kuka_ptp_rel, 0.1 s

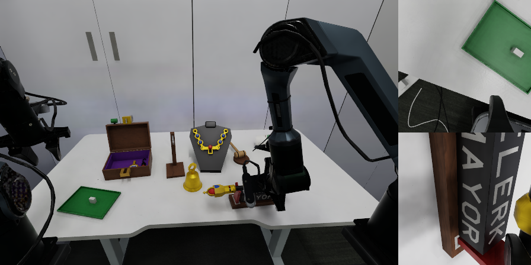R joints 52 134 -23 57 -53 -86, 245 -213 78, 65 -21 -73, 76 7 65, 14. L joints 22 79 -32 -1 31 2, 228 399 221, 22 9 -97, 37 -93 0, 41. Camera -175 34 505, 87 -5 -48, -6 -100 0

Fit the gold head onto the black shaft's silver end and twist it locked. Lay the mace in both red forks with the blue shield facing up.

R: PTP_REL {A1 -0.04, A2 -0.14, A3 0.04, A4 -0.07, A5 0.12, A6 0.07}
R: GRIP(0.0)
L: PTP_REL {A1 -0.07, A2 0.06, A3 -0.03, A4 0.04, A5 -0.02, A6 -0.11}
L: GRIP(41.7)
